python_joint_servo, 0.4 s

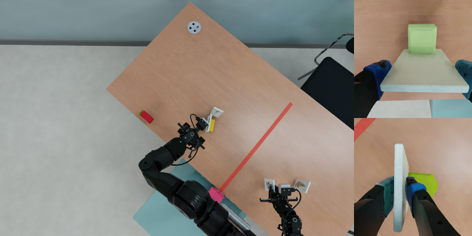R joints 8 56 -47 95 46 9 -20, 258 -151 115, 45 46 -76, 66 -75 -6, 5. L joints 13 -50 8 94 -49 6 62, 202 287 90, 17 -1 -98, -7 -100 0, 56. Camera 66 272 1277, 13 11 -99, 65 -76 0
right.servo_j([0.145, 0.982, -0.821, 1.649, 0.807, 0.163, -0.351])
right.gripper.move(0.005)
left.servo_j([0.230, -0.877, 0.148, 1.640, -0.851, 0.100, 1.076])
left.gripper.move(0.056)

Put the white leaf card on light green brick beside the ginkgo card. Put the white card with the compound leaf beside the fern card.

right.servo_j([0.073, 1.057, -0.759, 1.570, 0.902, 0.130, -0.258])
right.gripper.move(0.000)
left.servo_j([0.184, -0.810, 0.211, 1.667, -0.797, 0.183, 1.104])
left.gripper.move(0.015)
